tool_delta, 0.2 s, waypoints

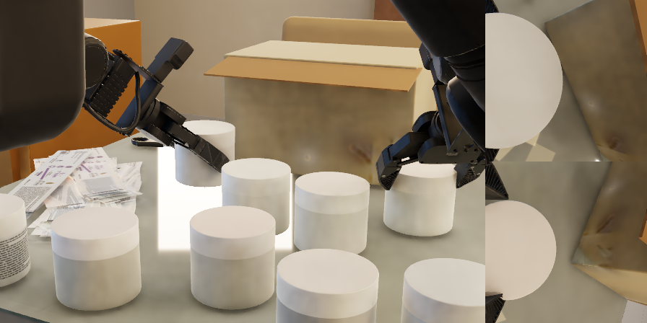R 263 331 954, -6 73 68, 100 0 9, 96. L -51 348 1120, 63 64 44, 57 0 -82, 99. Camera 397, 0 30 95, 100 0 0

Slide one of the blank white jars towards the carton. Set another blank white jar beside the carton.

R500500500500500500512 L500500500500500500460
